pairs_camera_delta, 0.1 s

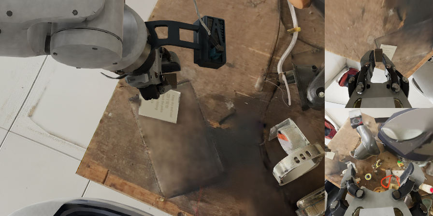R 386 -11 477, -3 -62 79, 100 -9 -3, 126. L 5 -45 695, 36 23 90, 2 97 -25, 20. Camera 705, -7 -26 -96

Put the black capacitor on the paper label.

L: position x=-13 y=+23 z=-1 rotation rx=-0.6 ry=+0.6 rz=-0.1 grip=-12
